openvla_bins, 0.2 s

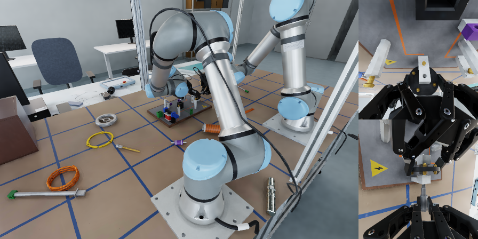R 173 -197 1251, -31 52 79, -57 -77 29, 18. L 115 -165 1219, 55 34 77, -65 -41 64, 70. Camera 579, -1 -84 -54

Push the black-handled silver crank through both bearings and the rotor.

127 128 127 128 128 128 0 128 128 128 128 128 128 89
